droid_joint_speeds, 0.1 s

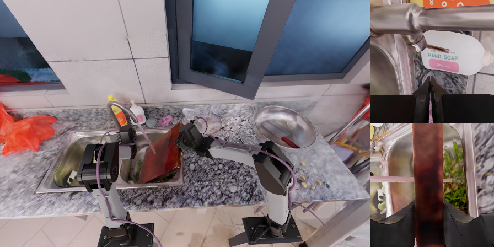R joints 47 115 82 -4 15 60, 390 85 114, 72 39 -57, -8 -78 -62, 30. L joints 3 113 53 36 -23 -87, 519 368 79, 83 43 -37, 42 -3 91, 0. Camera -88 65 802, 66 -3 -75, -5 -100 -1

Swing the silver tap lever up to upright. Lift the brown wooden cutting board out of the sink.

[0.03, -0.05, -0.12, 0.08, 0.04, 0.08, 1.00, 0.00, 0.00, 0.00, 0.00, 0.00, 0.00, 1.00]
